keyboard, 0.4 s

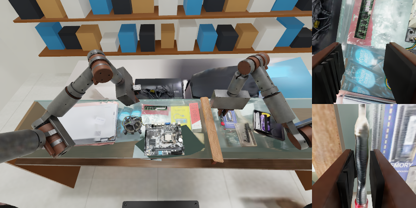R 319 629 436, 1 100 -1, 100 -1 -9, 12. L -113 541 476, 30 93 22, 18 17 -97, 35. Base. Head 0 52. Camera 684, -2 78 62, 100 3 0

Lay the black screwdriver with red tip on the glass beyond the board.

R> a81 r14 w29 q15 x12 B 0 0 -0.1
